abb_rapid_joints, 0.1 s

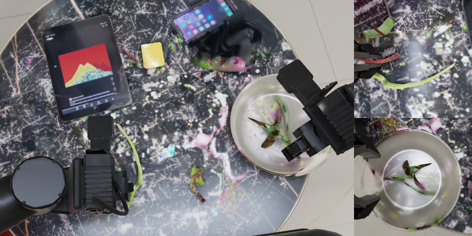R joints -86 -59 122 -110 -121 45 -38, 308 -263 93, 1 0 -100, 43 -90 0, 71. L joints -35 46 -79 -108 124 26 71, 265 135 27, 1 0 -100, -4 -100 0, 10. Camera 157 17 892, 28 -4 -96, -12 -99 0
T_ROB_R: MoveAbsJ [-85.6,-59.4,122.0,-110.1,-120.9,44.7,-38.3], vmax, fine, tool0;
T_ROB_R: g_MoveTo 71.4;
T_ROB_L: MoveAbsJ [-35.2,46.4,-79.4,-107.6,124.1,26.4,71.2], vmax, fine, tool0;
T_ROB_L: g_MoveTo 9.8;

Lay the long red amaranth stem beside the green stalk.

T_ROB_R: g_MoveTo 72.3;
T_ROB_L: MoveAbsJ [-35.0,45.7,-79.7,-106.8,123.5,26.4,70.7], vmax, fine, tool0;
T_ROB_L: g_MoveTo 5.1;
